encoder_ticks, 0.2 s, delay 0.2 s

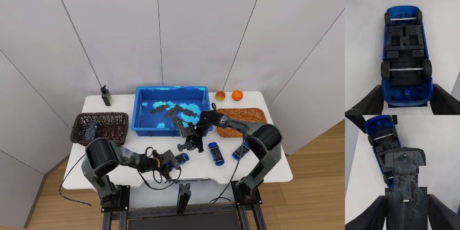R joints 35 97 -57 22 51 -79, 213 -69 123, -13 33 -94, 97 23 -6, 44. L joints -62 99 -22 3 -12 -4, 137 41 45, 24 -46 -85, -89 -46 0, 48. Camera -192 35 1018, 55 -2 -84, -4 -100 0
2443,3153,1401,2299,2626,1144,44,1340,3169,1794,2087,1909,2008,48

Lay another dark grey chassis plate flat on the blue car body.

2521,3227,1442,2356,2529,995,34,1340,3199,1852,2068,1762,2025,40
